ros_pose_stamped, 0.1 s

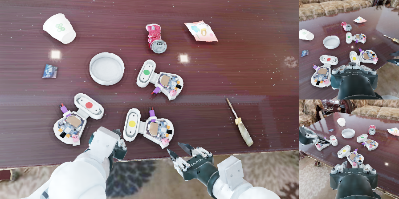R 357 -35 112, 66 31 -68, 42 -91 0, 36. L 411 118 113, 60 -34 -72, -49 -87 0, 0. Camera 156 200 866, 41 -21 -89, -10 -98 19
right_pose: {position: {x: 0.3573, y: -0.0348, z: 0.1122}, orientation: {x: -0.896, y: -0.195, z: -0.389, w: 0.086}}
right_gripper: {position: 0.0364}
left_pose: {position: {x: 0.4114, y: 0.1177, z: 0.1128}, orientation: {x: 0.897, y: -0.234, z: 0.363, w: 0.097}}
left_gripper: {position: 0.0000}

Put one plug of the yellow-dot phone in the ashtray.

right_pose: {position: {x: 0.3587, y: -0.0300, z: 0.1069}, orientation: {x: -0.898, y: -0.201, z: -0.381, w: 0.085}}
right_gripper: {position: 0.0354}
left_pose: {position: {x: 0.4124, y: 0.1172, z: 0.1078}, orientation: {x: 0.898, y: -0.241, z: 0.356, w: 0.093}}
